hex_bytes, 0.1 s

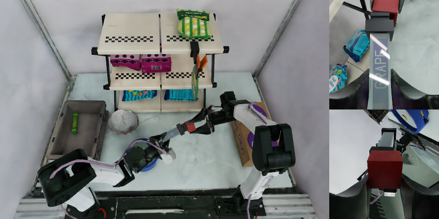R 124 756 426, -92 40 -2, 32 72 -62, 40. L 17 783 389, 75 4 66, 46 67 -58, 28. Camera 925, 1 83 56, 100 -1 0

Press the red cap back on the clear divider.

7E17DD7FA80C803802FFF800800800800800800FFF
